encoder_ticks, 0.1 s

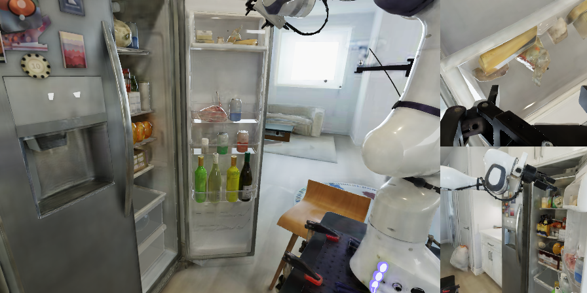R joints -39 -2 8 -94 -2 162 33, 634 -390 1567, 80 -48 -36, 60 61 52, 87. Camera 71 630 1334, 56 -78 -30, -81 -59 3
1601,2029,2141,980,2031,3892,2421,87

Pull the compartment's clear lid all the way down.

1596,2020,2144,966,2022,3895,2427,88
